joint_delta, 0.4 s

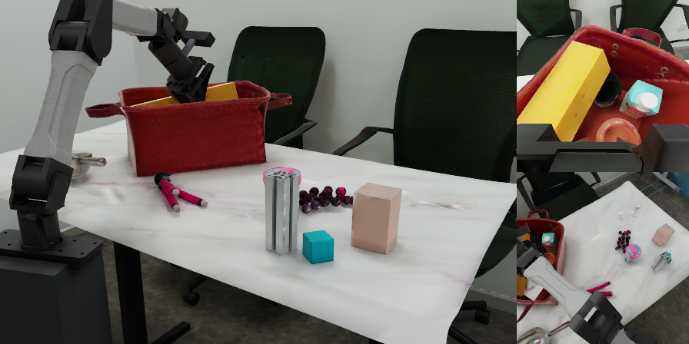R joints -4 124 112 -37 14 17, 542 -70 136, 61 -30 -73, -44 -90 0, 45. Camera -736 -593 432, 91 26 -32, 27 -96 -1

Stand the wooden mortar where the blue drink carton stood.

R505501425574503504501
